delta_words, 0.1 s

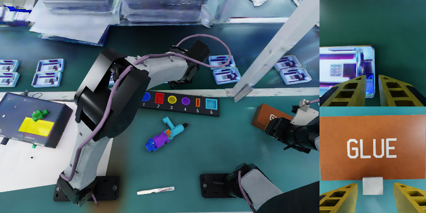R 408 533 144, 21 92 33, 86 -1 -51, 45. L 67 568 398, -7 85 53, 100 7 2, 15. Camera 590, 0 91 41, 100 0 0

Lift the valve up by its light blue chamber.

R left 14 up 16 near 8 tipnear 1 tipleft 2 open 1 L up 42 tipaway 0 open 1
